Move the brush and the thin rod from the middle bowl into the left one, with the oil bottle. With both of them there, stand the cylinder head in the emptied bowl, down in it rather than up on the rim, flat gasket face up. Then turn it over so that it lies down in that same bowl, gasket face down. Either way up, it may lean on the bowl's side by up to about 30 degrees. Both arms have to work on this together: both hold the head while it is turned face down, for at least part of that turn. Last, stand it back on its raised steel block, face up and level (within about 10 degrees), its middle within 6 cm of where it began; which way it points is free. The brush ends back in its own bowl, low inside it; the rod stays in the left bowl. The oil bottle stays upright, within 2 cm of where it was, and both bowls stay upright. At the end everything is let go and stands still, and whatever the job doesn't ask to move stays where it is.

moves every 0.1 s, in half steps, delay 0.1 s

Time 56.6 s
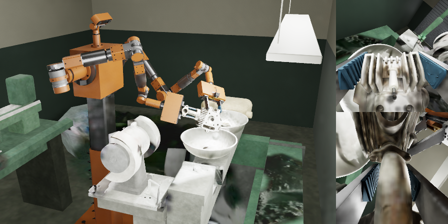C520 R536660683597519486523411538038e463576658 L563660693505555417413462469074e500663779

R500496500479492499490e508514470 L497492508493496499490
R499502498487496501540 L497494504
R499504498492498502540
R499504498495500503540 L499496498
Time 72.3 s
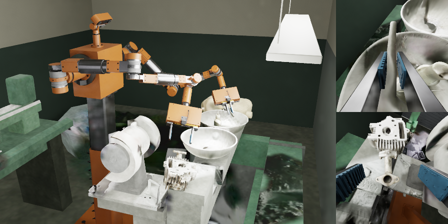C520 R514665609485572433402482502088e462590619 L596683748518566427402513488015e511662814

R490456502 L451432406496500502490
R494478501 L439468389
R498494501 L435490385496500502490
L431500382
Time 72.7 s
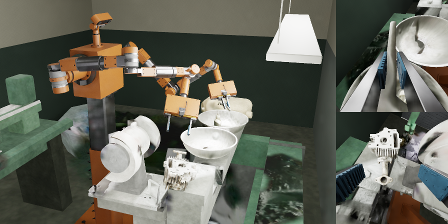C520 R512657610485572432402482502088e460584617 L586671728517565426402512487015e509662803

L431500382497500504490
L431500382495500504490
L431500382
L432504384497502504490
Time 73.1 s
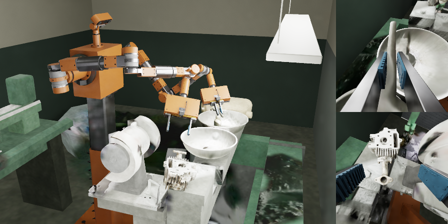C520 R512657610485572432402482502088e460584617 L572671704516564425401510487015e502666789

L432506384
L443534403497500504490
L454564420
L472590454
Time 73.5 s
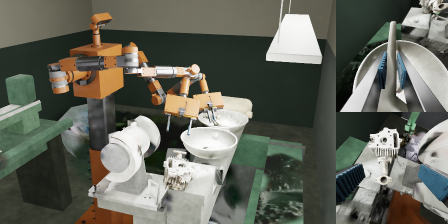C520 R512657610485572432402482502088e460584617 L560675682516563424401508487015e493669777

L483598477
L490604494
L493602494
L495594498
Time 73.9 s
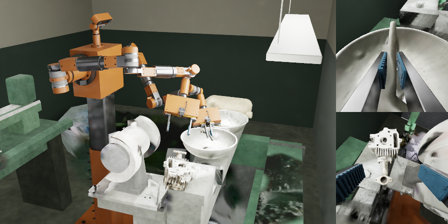C520 R512657610485572432402482502088e460584617 L557695677515562423401508487015e486675777

L496586500
L497562499
L498542501
L500530500
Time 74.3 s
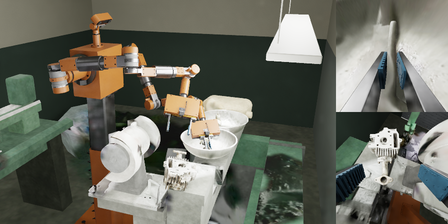C520 R512657610485572432402482502088e460584617 L556712676515563424401507487015e483678778

L498526501
L498514501500500500537
L498504501500500500537
L500500500500500500529
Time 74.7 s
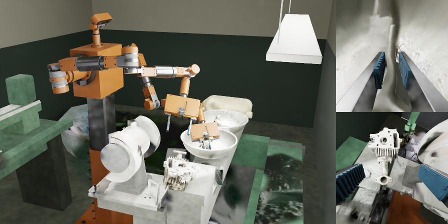C520 R512657610485572432402482502088e460584617 L556715676515563424401507487027e483678779

L500502500500500500517
L500500500500500500505
hold
hold
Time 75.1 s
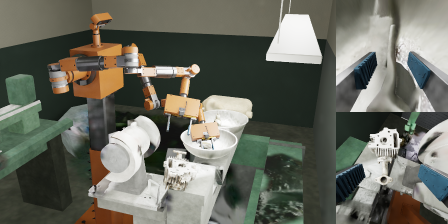C520 R512657610485572432402482502088e460584617 L556715676515563424401508487050e482679779

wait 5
L498488510
L496476520
L496456533
L492442544
L490422540500500500505
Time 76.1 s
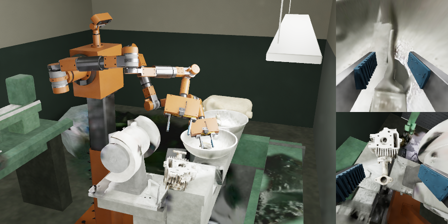C520 R512657610485572432402482502088e460584617 L555708681515563424401507487050e482680781

L488410535500500500505
L489398529497500499509
L490394525499500498507
L491396522499500498508
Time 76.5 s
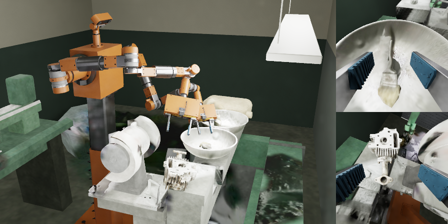C520 R512657610485572432402482502088e460584617 L552689689514563424401507487061e484679783

L490400520499500498506
L492424517500500500505
L494442511
L498470505
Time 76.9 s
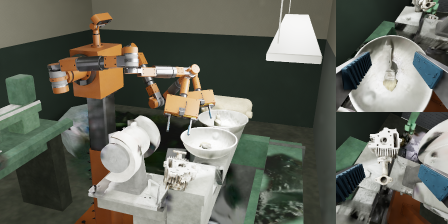C520 R512657610485572432402482502088e460584617 L550671693514563424401507487069e489675782

L500492500
hold
hold
hold
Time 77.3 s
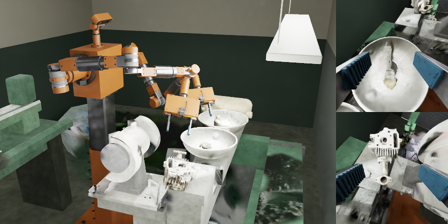C520 R512657610485572432402482502088e460584617 L550669693514563424401507488070e491674782

hold
hold
hold
hold
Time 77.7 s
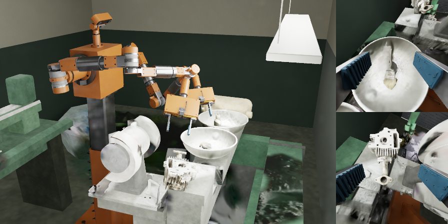C520 R512657610485572432402482502088e460584617 L550669693514563424401507488070e491674782

hold
hold
hold
hold
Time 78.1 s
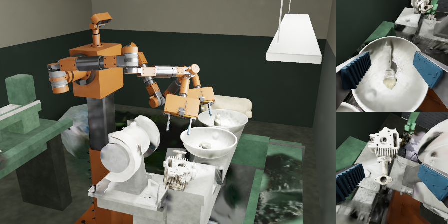C520 R512657610485572432402482502088e460584617 L550669693514563424401507488070e491674782

hold
hold
hold
hold
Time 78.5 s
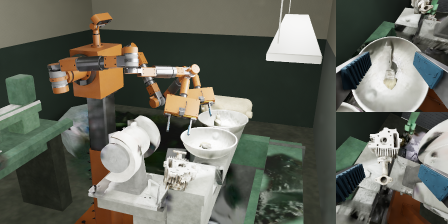C520 R512657610485572432402482502088e460584617 L550669693514563424401507488070e491674782

done
